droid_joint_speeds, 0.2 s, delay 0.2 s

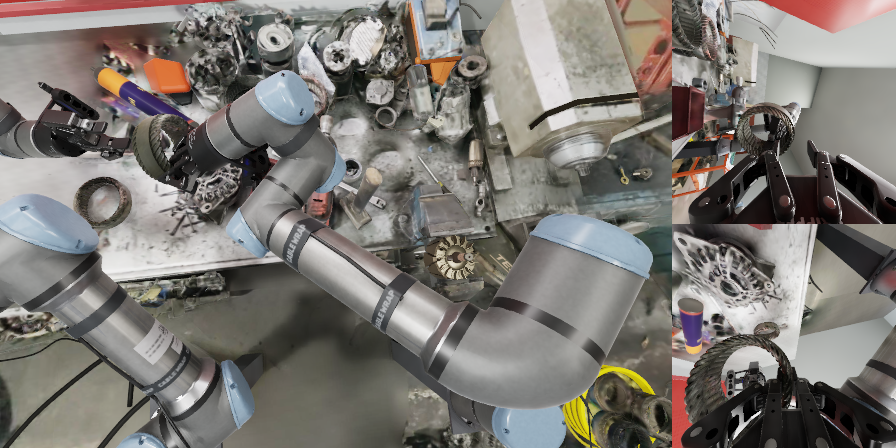R joints -41 -123 -79 -25 127 -197, 510 283 286, -10 80 -59, -97 4 23, 16. L joints -57 -147 -50 -192 50 104, 588 373 300, -21 -91 37, 17 34 92, 48. Camera 260 20 922, 20 -6 -98, -9 -99 5

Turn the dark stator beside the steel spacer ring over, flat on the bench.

[0.00, 0.00, 0.00, 0.00, 0.00, 0.00, 1.00, -0.10, 0.14, -0.19, 0.00, -0.08, 0.08, 0.45]
